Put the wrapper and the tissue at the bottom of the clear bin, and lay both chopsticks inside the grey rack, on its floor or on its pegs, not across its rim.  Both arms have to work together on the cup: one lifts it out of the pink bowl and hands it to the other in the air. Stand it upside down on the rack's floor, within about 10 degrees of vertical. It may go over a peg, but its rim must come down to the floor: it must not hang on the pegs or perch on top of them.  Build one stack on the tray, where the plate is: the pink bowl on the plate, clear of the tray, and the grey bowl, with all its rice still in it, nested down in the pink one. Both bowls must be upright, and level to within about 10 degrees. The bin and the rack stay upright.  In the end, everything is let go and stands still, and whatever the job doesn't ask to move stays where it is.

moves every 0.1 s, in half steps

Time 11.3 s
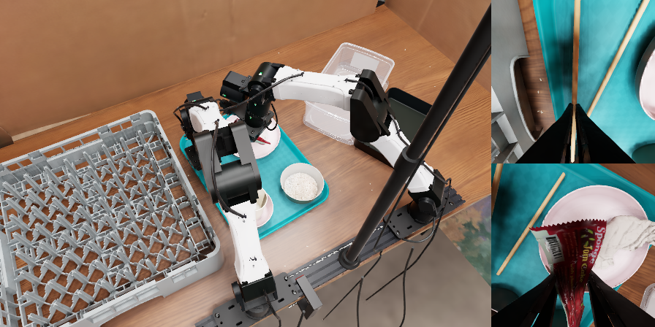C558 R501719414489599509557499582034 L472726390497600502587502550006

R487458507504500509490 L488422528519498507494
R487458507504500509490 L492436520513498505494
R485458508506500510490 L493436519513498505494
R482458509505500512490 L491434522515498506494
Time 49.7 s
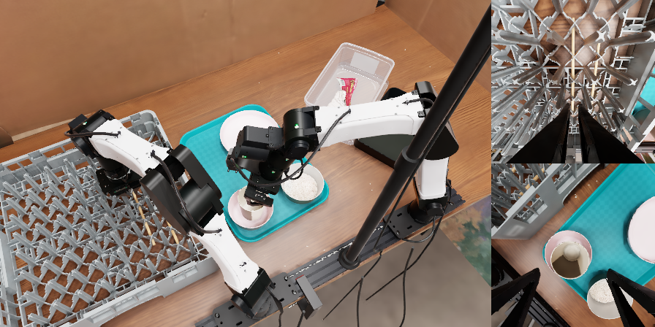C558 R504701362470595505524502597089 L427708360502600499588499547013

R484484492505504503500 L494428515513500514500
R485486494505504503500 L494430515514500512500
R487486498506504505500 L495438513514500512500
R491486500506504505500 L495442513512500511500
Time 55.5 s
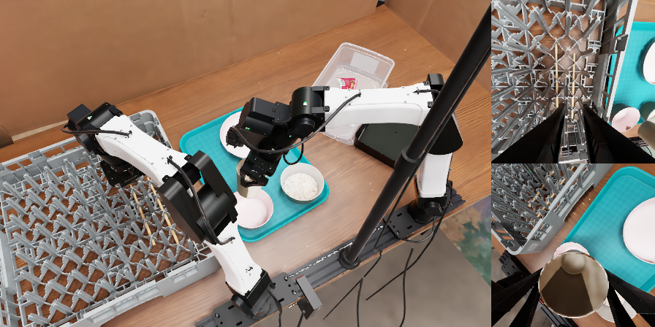C558 R501692369457590495535521591074 L436695365507598521585483550027

R524444528453518530490 L579442534547490466509
R527450530453516530490 L580448532544490462506
R527450530452516532490 L583450531542492458509
R528448528452516532490 L586448530542492457506
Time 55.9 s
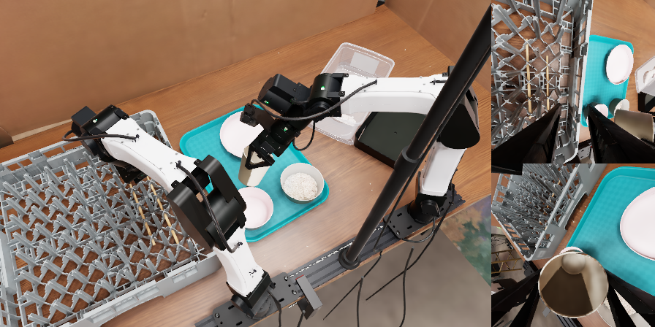C558 R504690378444581483541545580074 L447690370522589539577459549039

R527446527452514532490 L586448530541492456508
R527446527452514532490 L586448529540494453506
R527446527452514532490 L588448529536494451509
R527446525452512532490 L590450530536494451506
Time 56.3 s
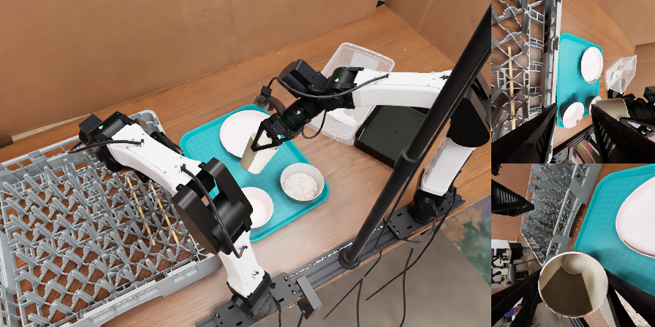C558 R508688386431568475542566563074 L458687374540575553562436545050

R527444525452512532490 L590450530530494450508
R527444525452512532490 L591450533528494449506
R530444524452512532490 L593452534522492448509
R530446524451512531490 L594454532514490446506
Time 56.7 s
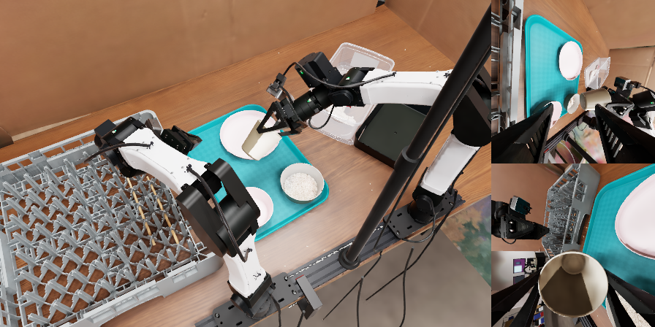C558 R511685395418550472536583543074 L471684379554559560543419541061

R532446525451512531490 L596452531512488446509
R532448525450512528490 L597452530510486445507
R535450524449510525490 L602452525514486442510
R535454524451510525490 L597454521514486442507
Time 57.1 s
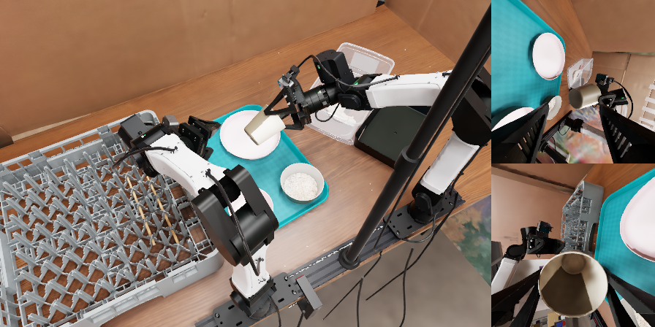C558 R514682403408529473524594523074 L483682387559542569525409534074

R528460512460504518490 L579460504507490447500
R526470507461502511490 L573466497500492446507
R522472509467502512490 L564472497503494454507
R520478513470504510490 L566476493499496454500
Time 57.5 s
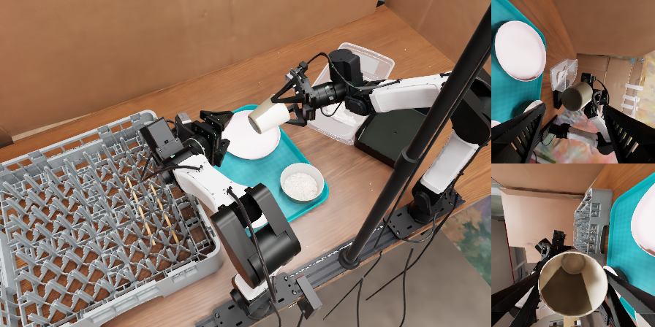C558 R517677407405516474514599508074 L491678391560525576509403524082

R518490514470504505490 L559482490493498456500
R513496509477502502490 L545490487489500465500
R512496508479500502490 L539494486489502469500
R512492508483500503490 L535490489498502479500
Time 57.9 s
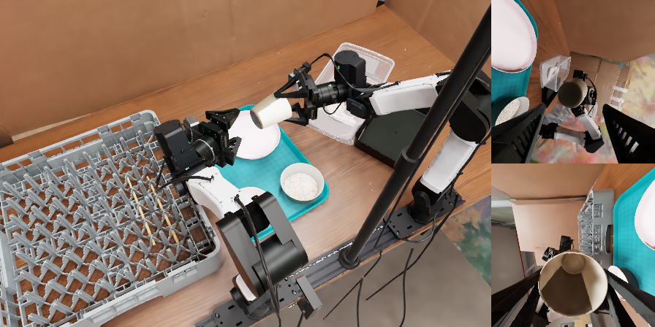C558 R518677409404510476511599498074 L496676392561517578494403525082

R511494510485500503490 L535488489502502483500
R511494510485500503490 L535492489500502482500
R511494510487502504490 L531494491499500484500
R512496508487502503490 L530496493498500486500
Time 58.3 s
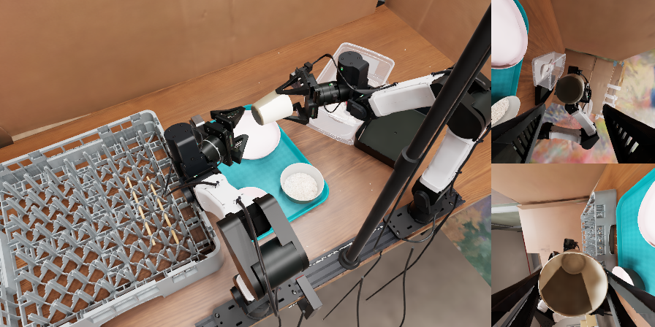C558 R518676410403506477508599493074 L500675392562510578488403522082

R510496507490500502490 L522498491497498489500
R509496505493500501490 L514498489496498494500
R507496504 L510496489
R506496501 L510494489
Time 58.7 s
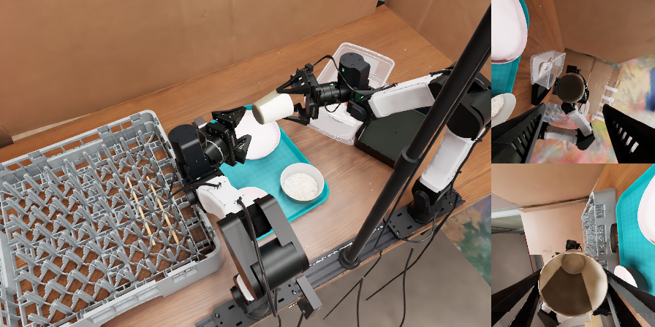C558 R519677411403505478508599489074 L501675392561510578483405525082

R506494501 L512494490
R506494501 L512494490
R506494501 L509496491
R503494499 L505498494
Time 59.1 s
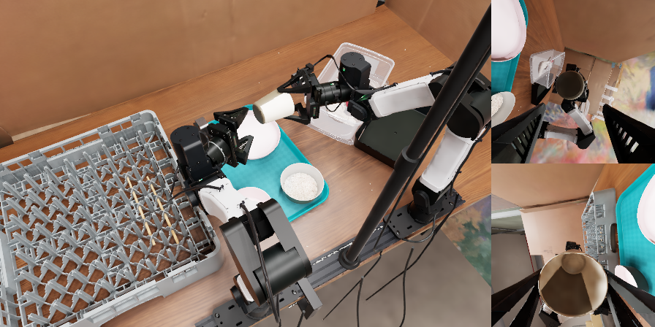C558 R519677411403505477508599488074 L502675391561509578484404524082

R503494499
R501494498
R500494500
R500494500
R500494500 L512506515
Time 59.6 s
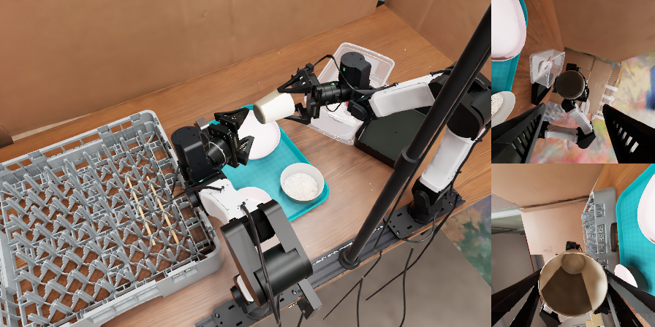C558 R520677411403505477508599488074 L503674391562509578485404523082

R500494500 L522512532503500499500
R500496500 L526520540
R500496500 L521534542489496490500
R500496500 L514532539487494491500
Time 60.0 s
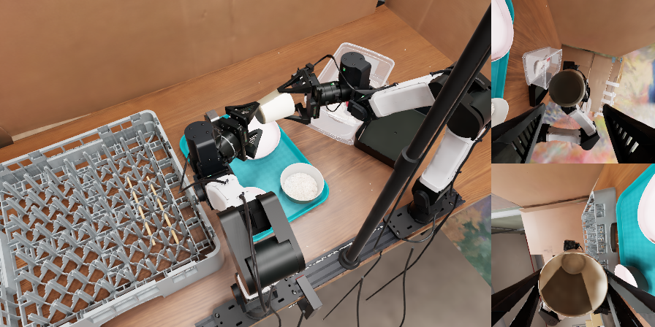C558 R520677411403505477508599488074 L509675396564506577486403519082

R500496500 L507524530490494493500
R500496500 L503518529491494495500
R500496500 L503514529493496496500
R500496500 L504510527495496497500
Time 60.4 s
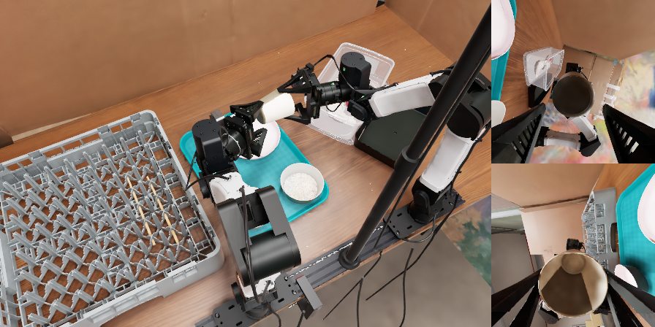C558 R520677411403505477508599488074 L511677399563508577484404522082

L502506528
L502500528
L501498530
L498496526
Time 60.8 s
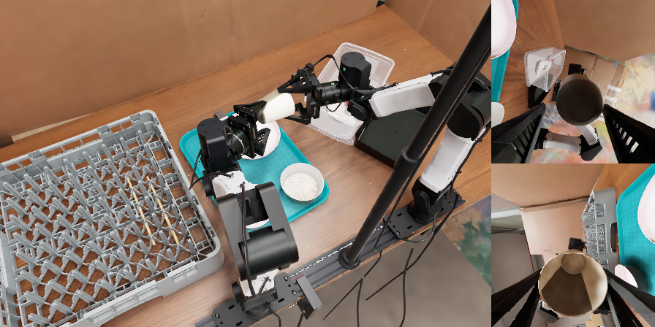C558 R520676411403505477508599488074 L513679400563509578484404524082

L493492523
L492490520
L493490519
L493490519503500499490
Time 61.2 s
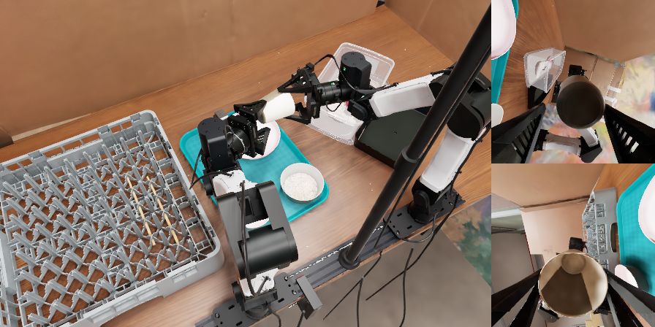C558 R520676411403505477508599488074 L513679401562508578484404523079

L494490517503500499490
L495494513500500500460
L498496508500500500460
L498500504498500499460
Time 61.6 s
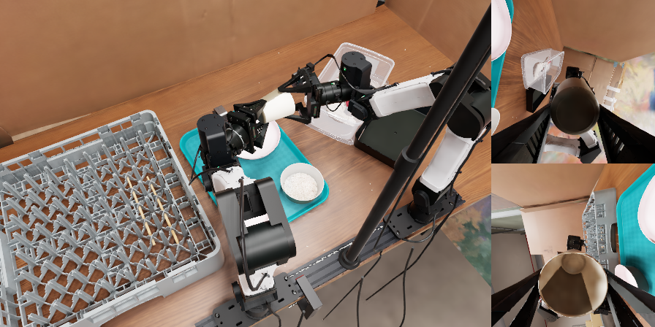C558 R520676411403505477508599488074 L513678403562508578484404522062

L499500502498500499460
L499500502498498499460
hold
R500500500500500500520
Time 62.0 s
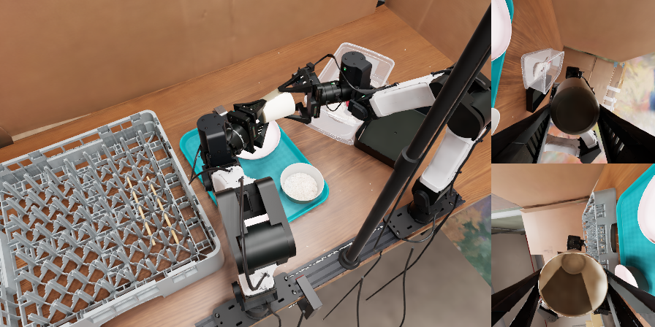C558 R520676411403505477508599488075 L513678403562508578484404523062

R500500500500500500520
R500500500500500500517
hold
R528502503 L476498481
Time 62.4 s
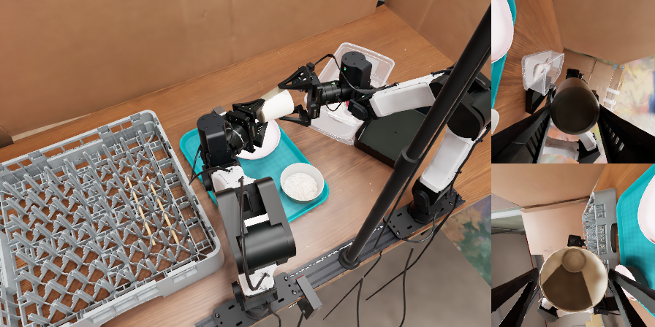C558 R520676412403505478507599488093 L512678404561509579483404524062

R554502505501498498500 L453498465
R549506500 L459496466
R527516482511490492487 L454492454502504510490
R507530468517486484487 L453490442496506516490
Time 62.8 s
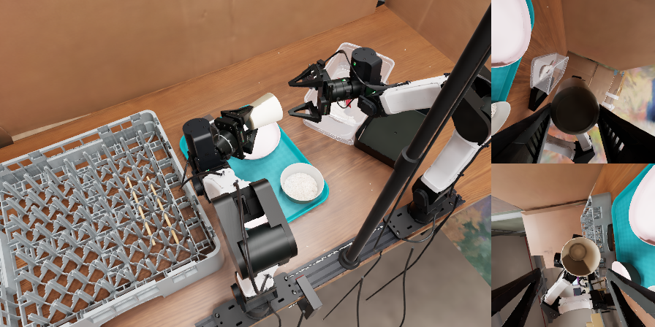C558 R527677413403509478512598486084 L504682399559515579479408533062

R499522466527484487493 L445476445503506524490
R486504461544480493486 L441458448510508537490
R476496459550478494486 L440460447509510543490
R475496465549480496493 L447462455515510546490
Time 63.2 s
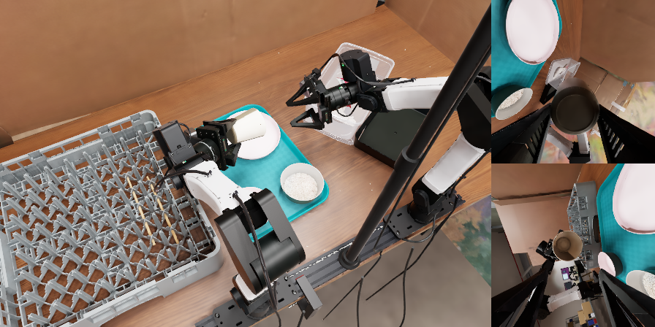C558 R526682405407523470525597496067 L494682390557531576483414548062

R474500471551482497486 L442462459518510552490
R473506473549484492486 L437472456510508550490
R474506476544486493494 L435482465509506547490
R474508476547486492486 L430492466505506547490
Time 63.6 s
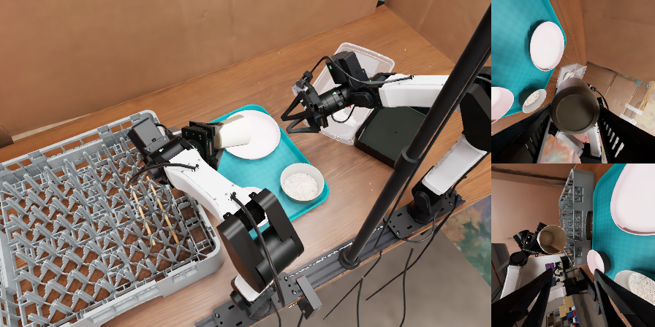C558 R523685399412535467532594516050 L485677382552544573499414552061

R475514474544484489486 L426500460495506545490
R478512477539486491493 L431500464495504540490
R476514481541486490493 L427500463494504542490
R477524479540486484493 L426502455489502539490
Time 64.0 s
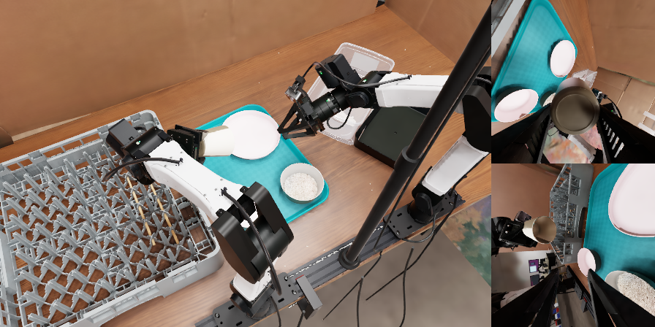C558 R521687394418548467537587534036 L475677375544558569513420559061

R477522479536486487500 L431504460489502535490
R477528484536486487500 L427506458488502537490
R478538482536486482500 L426506451485500537490
R480540483530488481500 L433506455487500534490
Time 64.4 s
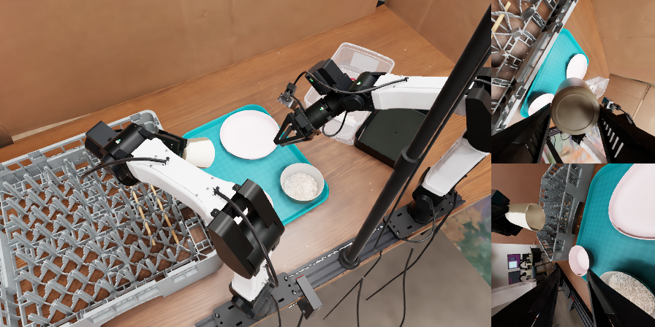C558 R519690388425559470539577551034 L464676368531571564525429566061

R478546482533488479500 L432506454484500535490
R480550483534486477500 L427508449480498535490
R480546486531488480500 L436510454483498529490
R480548487532488478500 L434514448480498530490
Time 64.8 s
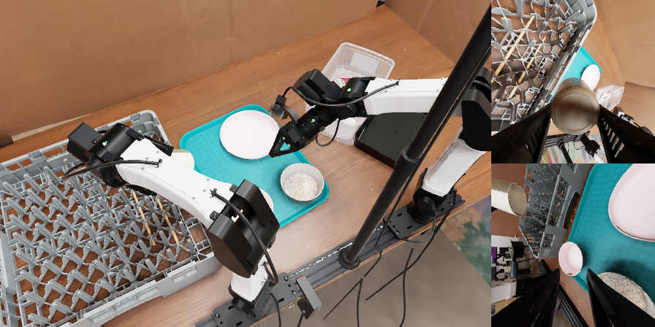C558 R516696384433570474542564564034 L454677362517580557535441573061

R481552484534488477500 L432518445476498530490
R482546486529488479500 L440516451478498525490
R482548486532488478500 L439520448476496526490
R480550486534488477500 L434524444473496527490
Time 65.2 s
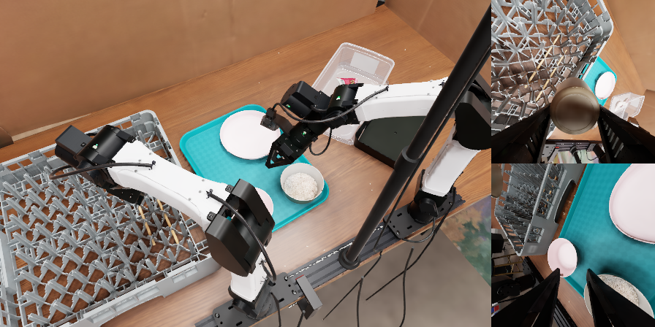C558 R514701380442579481543549576034 L445678355505588547540455580061

R483546485529488479500 L441522449475496523490
R485550486530488477500 L433526446474496525490
R484552487532488476500 L430528444473496527490
R484546487531490480500 L437526448477496524490
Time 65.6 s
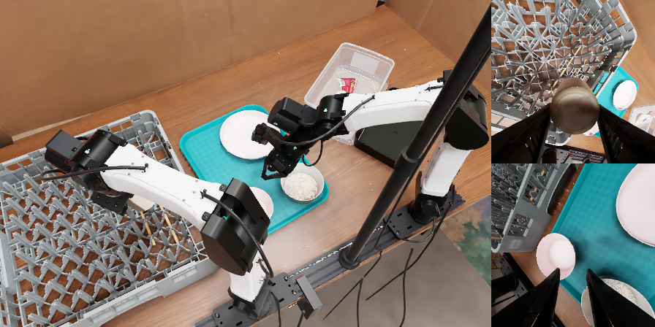C558 R512707375451587489540534585034 L435681348491593535542471586061

R488542489528492481500 L444532447475496523490
R490534497523494482500 L449536449476498521490
R490530497519494485500 L459542448476498517490
R490530497515494488500 L470544449478498511490
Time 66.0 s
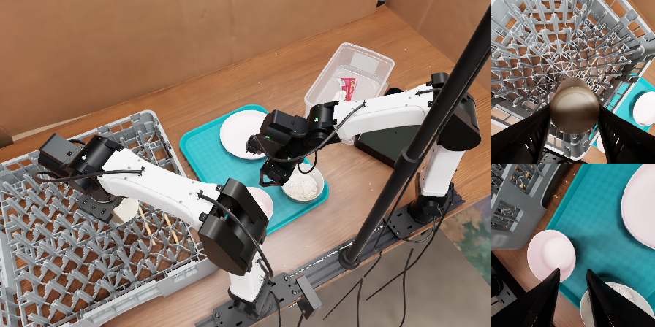C558 R511710373457590496539523589034 L426684343478594526543485589061

R493526496512496490500 L482536460484498505490
R495522497509498491500 L487532464485498503490
R496518500506498492500 L487530469487498504490
R496516500504498493500 L487532469489498503490
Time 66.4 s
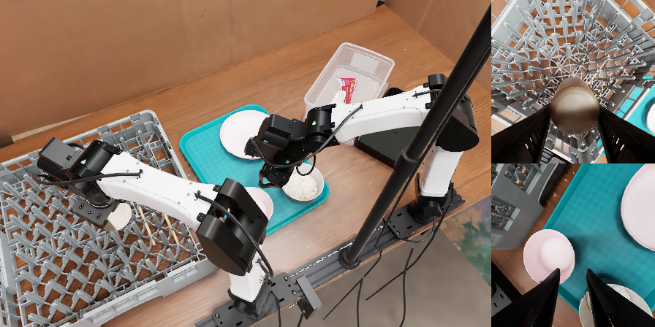C558 R511711373458591499538519590034 L423686340473594521543492590061

R496516498502498492500 L491532469490498502490
R496518498501498494500 L490530470490498502490
R497514496 L492528471490500502490
R499508497 L492528471490500502490
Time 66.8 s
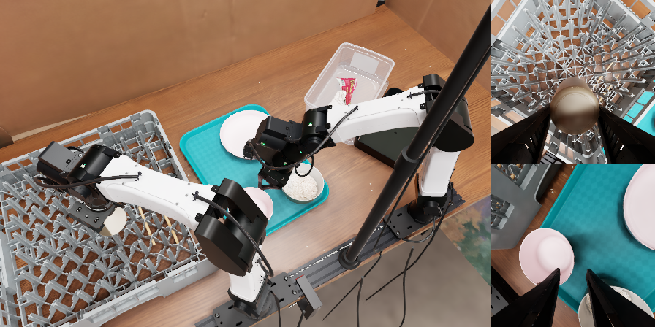C558 R510713373461592499538517591034 L421687338470594518543496590061

L498528474491500500490
L500524478494500499490
L503522481
L505520482
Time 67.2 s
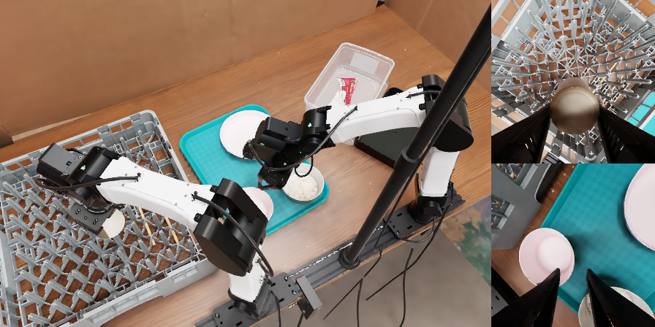C558 R510713373461592499538517591034 L420688337469594516543499590061

L505518482
L505518482
L504510488
L503504495
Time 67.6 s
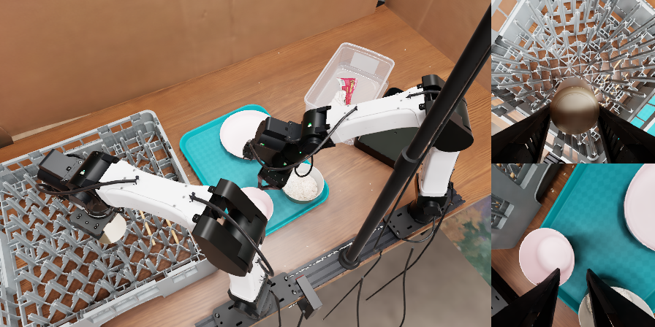C558 R510713373461592499538517591034 L421690335471594515543499591061

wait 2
L501494498
L500494500
L500494500
L500496500
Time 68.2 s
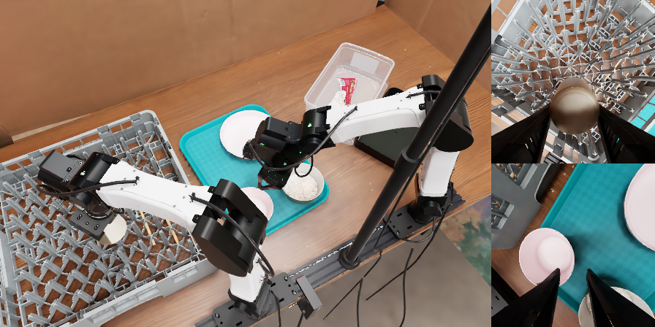C558 R510713373461592499538517591034 L421691335470594515543499590061

hold
hold
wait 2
R494522499 L499502497
R487546498 L500504496
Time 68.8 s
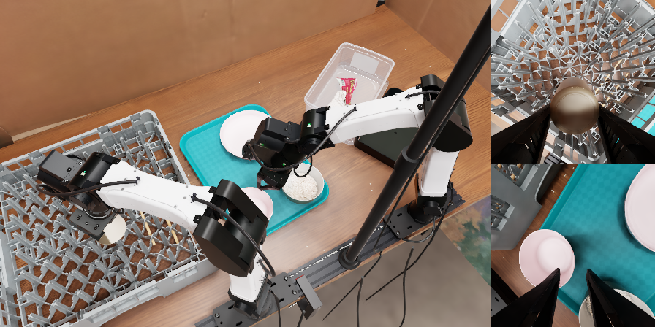C558 R509714373460591499538518591034 L421690335470594515542499591061

R490556497 L501504494
R503562495499500493500 L502502496
R510560494499500493500 L503504499
R514564494499502493500 L502506501
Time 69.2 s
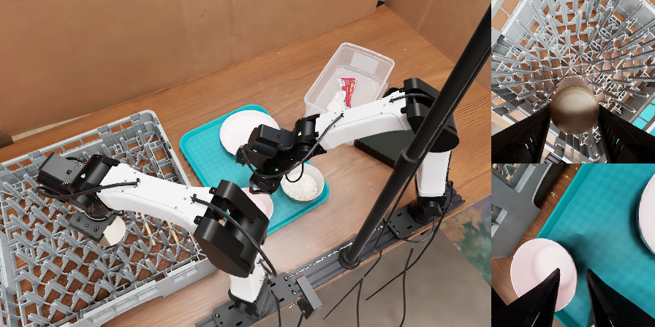C558 R504720373457591499536518591034 L421691334470594515542499591061

R521552495500502491500 L502510501
R525540495500502491500 L502514501
R523526498499502493500 L502516501
R523524498499502493500 L504516502
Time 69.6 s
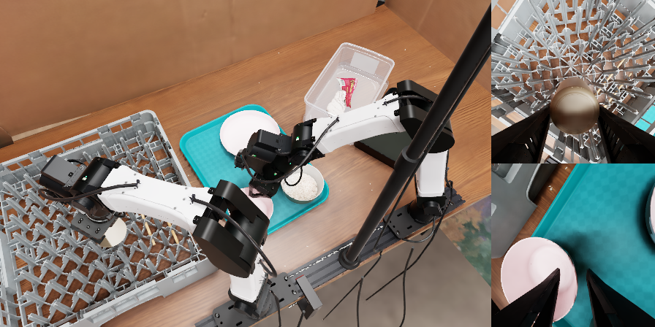C558 R504723373458591499536518592034 L420693334470594515542499591061

R523524498499502493491 L502514501
R523524498499502493491 L502514501
R518518500499502493485 L502516501
R509508500499502497489 L504516502
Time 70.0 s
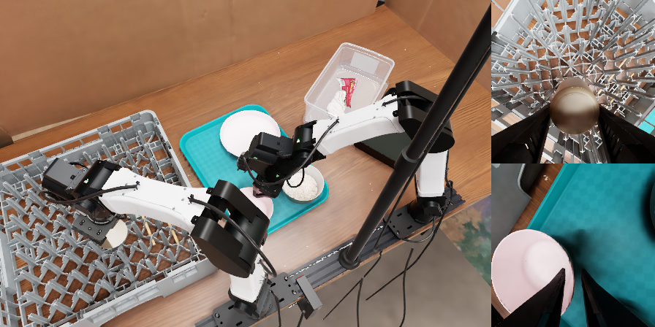C558 R507725372461592499537517591018 L420695334470594515542499591061

R504504500501502498480 L504516502
R504506500499502497484 L502514501
R502478501 L502514501
R502460501 L504514502
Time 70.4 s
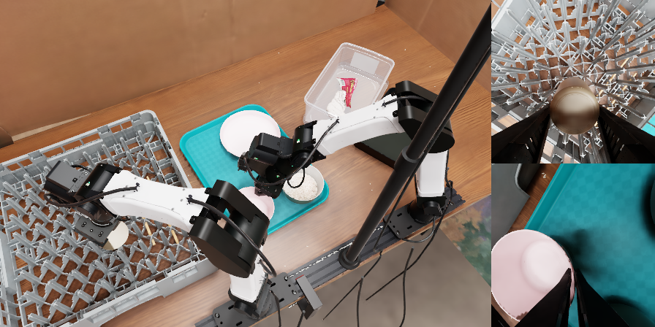C558 R508726372462593499538517591004 L420698334470594515542499591061

R497444501 L504512502
R487444503501500507496 L504508502
R480434503503500513496 L502506501
R476428503502500514496 L502506501
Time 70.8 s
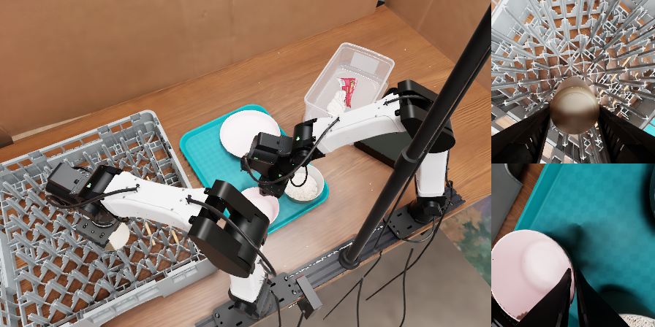C558 R511725372468595498539515591004 L421699334470594515542499591061

R473420504502500514496 L502506501
R467416503502500519496 L502506501
R467416503503500520496 L502504501
R470420502502500519496 L502506501
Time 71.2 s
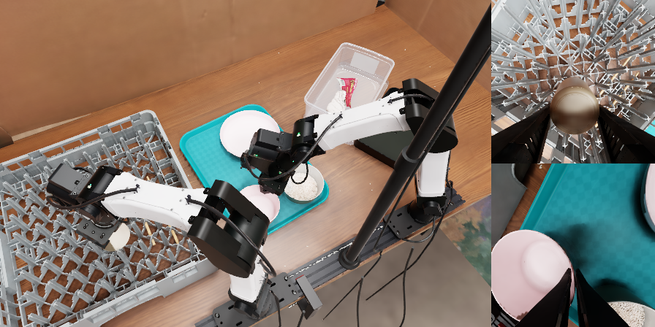C558 R511722372469595499539514591004 L421699334470594515542499591061

R471422503502500519496 L502504501
R470422501502500519496 L502506501
R472428502502500519496 L502504501
R470432501502500519496
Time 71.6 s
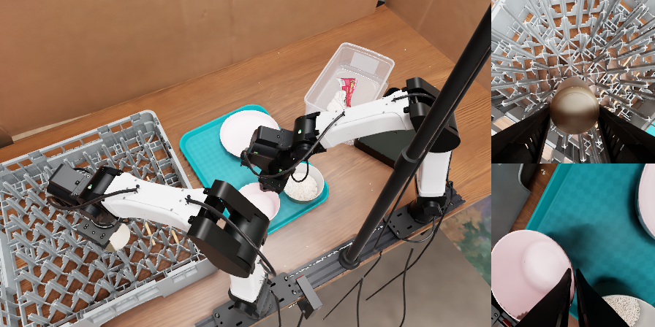C558 R511720372468595499539514591004 L421700334470594515542499591061

R472436502501500516496
R472438502501500516496
R472440502501500516496
R474442502501500516496
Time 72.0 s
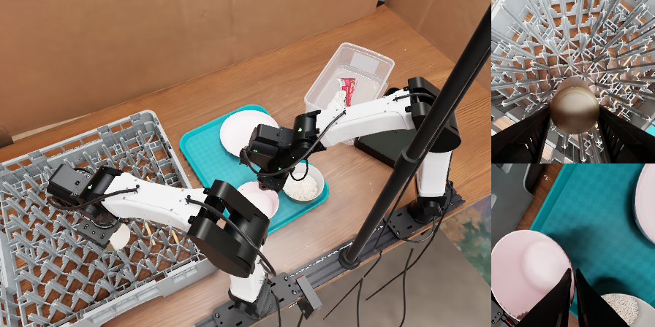C558 R509717372466594499539515591004 L421700334470594515542499591061

R479450501502500514496
R487468500500500509496
R494488499
hold
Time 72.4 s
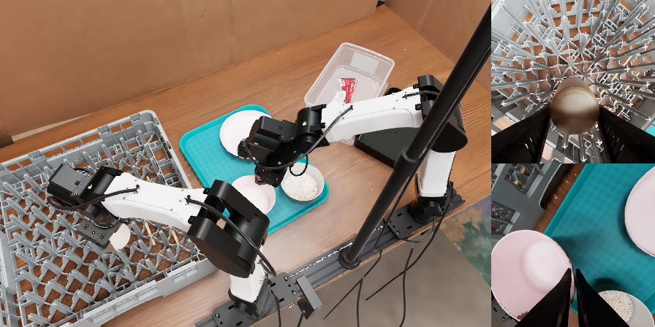C558 R507711373461592500538516591004 L421700334470594515542499591061

R501504498
R501504498
R501504498
R501504498
R500504500
R500504500
R500504500
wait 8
R501504530 L500512500
R500504556 L500524500
R499504580 L500528500
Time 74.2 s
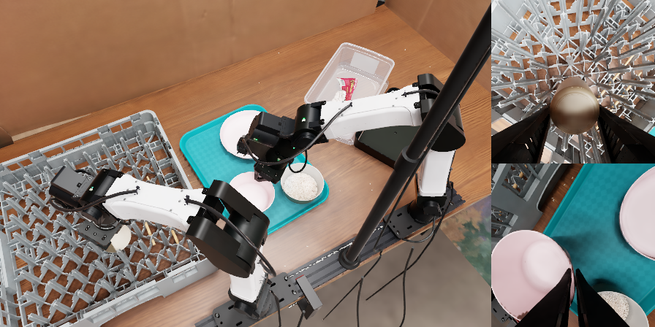C558 R507711377461592500540516590004 L421702334470594515542499591061

R502508593 L500526500
R502508589500494500496 L499524502
R501508555500490500496 L499516502
R501506555500490500496 L499518502
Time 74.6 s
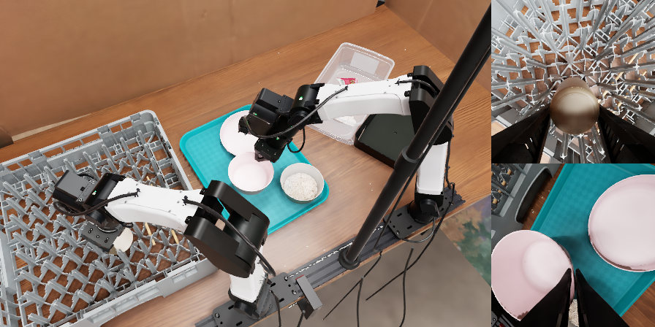C558 R507711391461592502542516590004 L421705334470594515542499591061

R500506565498490499496 L497522501
R498506578497492501496 L499526502
R502508562497494501496 L499522502
R501508559497492501496 L499524502
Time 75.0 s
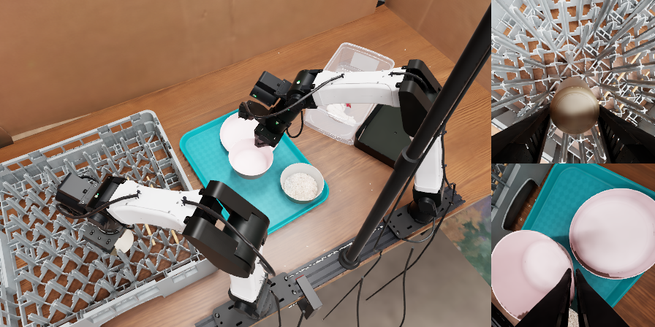C558 R507711403462592502542516589004 L421707334469594515542499591061

R501506564497490501496 L499528502
R497506577499490502496 L500532500
R501508559499492502496 L500528500
R501508559499494502496 L499528502
